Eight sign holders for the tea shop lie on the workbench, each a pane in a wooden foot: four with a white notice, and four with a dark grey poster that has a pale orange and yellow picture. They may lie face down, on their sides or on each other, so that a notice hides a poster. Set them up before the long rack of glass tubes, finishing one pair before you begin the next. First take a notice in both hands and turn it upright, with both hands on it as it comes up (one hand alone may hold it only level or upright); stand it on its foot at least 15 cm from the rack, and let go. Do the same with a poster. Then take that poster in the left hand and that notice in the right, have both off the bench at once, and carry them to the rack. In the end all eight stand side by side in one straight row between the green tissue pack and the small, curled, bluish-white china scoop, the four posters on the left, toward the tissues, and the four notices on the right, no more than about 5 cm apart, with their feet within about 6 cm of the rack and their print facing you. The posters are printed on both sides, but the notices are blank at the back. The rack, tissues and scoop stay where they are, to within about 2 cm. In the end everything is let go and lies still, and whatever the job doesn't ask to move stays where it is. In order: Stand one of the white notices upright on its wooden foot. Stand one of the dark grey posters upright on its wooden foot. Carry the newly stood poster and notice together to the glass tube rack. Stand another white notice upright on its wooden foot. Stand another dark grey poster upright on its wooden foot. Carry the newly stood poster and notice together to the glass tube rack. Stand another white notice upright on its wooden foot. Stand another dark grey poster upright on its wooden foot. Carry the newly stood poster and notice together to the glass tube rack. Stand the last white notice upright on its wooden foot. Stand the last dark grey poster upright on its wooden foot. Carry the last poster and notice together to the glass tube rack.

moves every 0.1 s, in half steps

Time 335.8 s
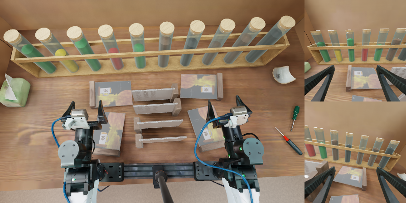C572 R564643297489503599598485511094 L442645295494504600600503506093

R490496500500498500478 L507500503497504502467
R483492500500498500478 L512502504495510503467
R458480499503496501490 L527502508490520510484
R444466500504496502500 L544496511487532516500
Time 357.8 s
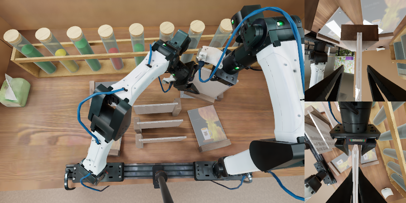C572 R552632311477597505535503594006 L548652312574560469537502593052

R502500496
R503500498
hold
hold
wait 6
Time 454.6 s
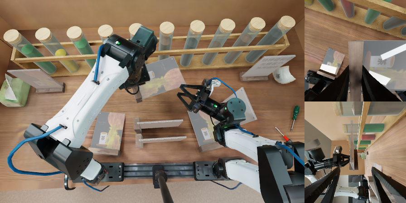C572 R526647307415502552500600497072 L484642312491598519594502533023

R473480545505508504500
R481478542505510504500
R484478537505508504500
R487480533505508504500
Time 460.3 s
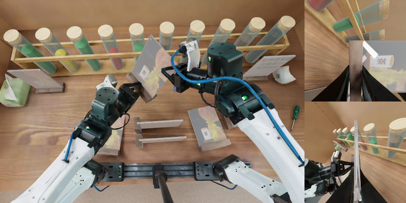C572 R509617312427548548568546558006 L489644311548542577540411523023

R472456488534480462494 L522494504522492461490
R472460488532480466494 L522492507521490464490
R476468490528482471494 L522496507517492469490
R480476492522484475495 L519500506512494475490
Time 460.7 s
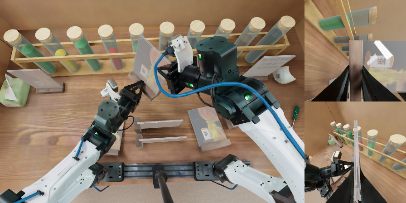C572 R506611310434555551571522567006 L492642312550520585519402512023

R481482494520484479495 L516500506508496480490
R482482495518484483495 L515498507508496483490
R481482494518484483495 L513498508509496484490
R479484495518484483495 L512500507509496484490
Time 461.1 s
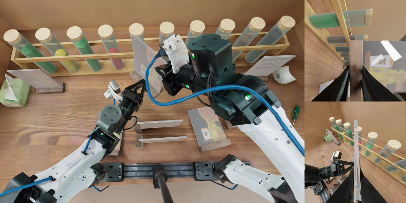C572 R505609309439559553570510570006 L494641312549509587508400505023

R482486495516486484495 L512500507507498485490
R482488495514486485495 L512502507507498488490
R486492497510486490494 L508504504503500493490
R487496499508488494495 L507506503
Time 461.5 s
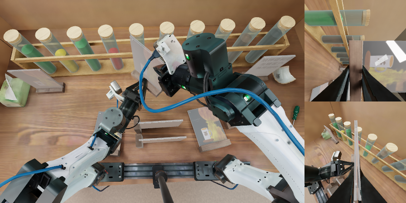C572 R504608308442560554570502572006 L495640313548502588502400502023

R489498498506488498495 L504506502500500500530
R489498498506488498495 L504506502500500500530
R488496496504488499495 L502506503500500500523
R480492485502482506495 L496510508
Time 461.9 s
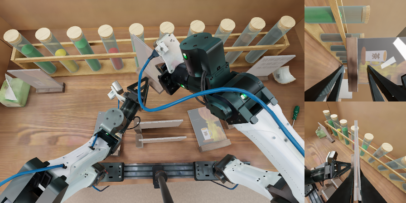C572 R505609311447561558571496570006 L496640312549502587502400501051

R476488480500482510495 L493508507
R478490479497482509495 L493504507
R483496478494484509495 L493502505
R485496481494488509495 L495502503
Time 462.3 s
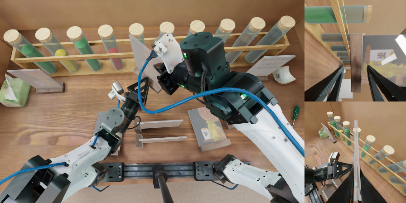C572 R504608310443560556568496573006 L497641313549502587502400501051

R490496485495492506495 L495500503
R495496489498494504495 L495500503
R498496494 L497500502
R501498494 L497500502
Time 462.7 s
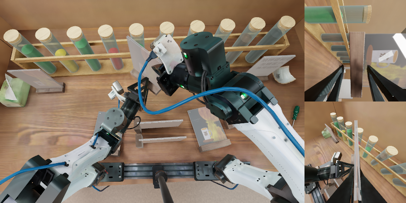C572 R503608309441560554566498575006 L497641313549502587502400501051

R499498496
R498498494
R498498494
R499498496
R499498496
R499500496
